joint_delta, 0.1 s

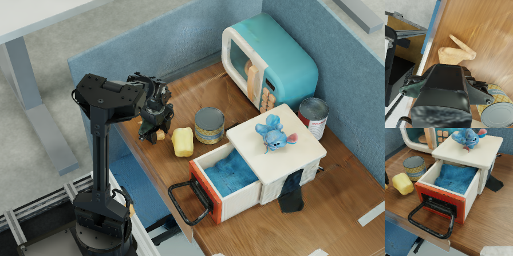R joints 42 11 35 5 40 -77, 203 182 34, -2 -2 -100, 91 41 -3, 27. Camera -142 -598 1175, 29 53 -80, 87 -48 0

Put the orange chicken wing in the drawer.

R463395483506601618473
